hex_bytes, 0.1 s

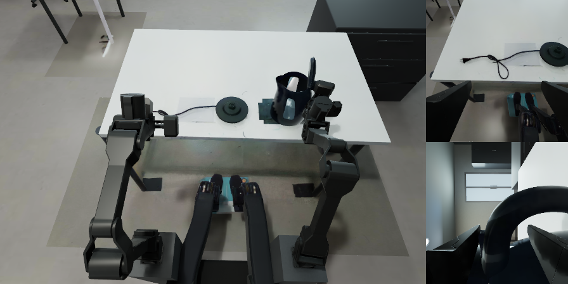R 417 718 698, 35 2 94, 0 100 -2, 57. L -197 635 480, 1 66 75, 100 0 -2, 86. Camera 900, 0 85 53, 100 1 0

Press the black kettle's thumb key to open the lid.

80B8037BF80080080056A800800800800800800000
